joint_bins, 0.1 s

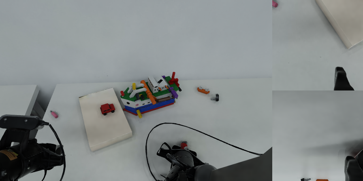R joints 61 116 -44 -75 47 -33, 278 -110 19, 65 -26 -71, 37 93 0, 21. L joints -4 51 -30 -6 36 6, 224 261 175, 60 -8 -79, -13 -99 0, 33. Camera 37 36 585, 68 1 -73, -1 -100 -3

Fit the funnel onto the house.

126 122 125 134 128 126 0 128 128 128 128 128 128 87
